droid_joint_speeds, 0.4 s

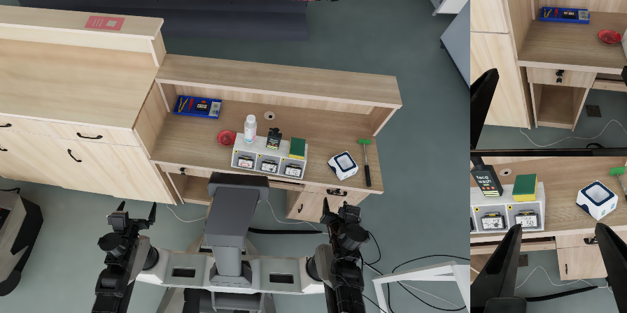R joints -7 22 -7 -9 3 5, 164 -343 302, 97 -9 -24, -12 -99 -9, 60. L joints 1 1 -1 0 0 -1, 128 328 282, 99 1 -13, 1 -100 3, 105. Camera -152 -27 1104, 51 3 -86, 6 -100 -1

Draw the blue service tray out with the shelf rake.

[-0.66, 1.02, -0.14, -0.44, 0.55, -0.25, 0.59, 0.00, 0.00, 0.00, 0.00, 0.00, 0.00, 0.00]
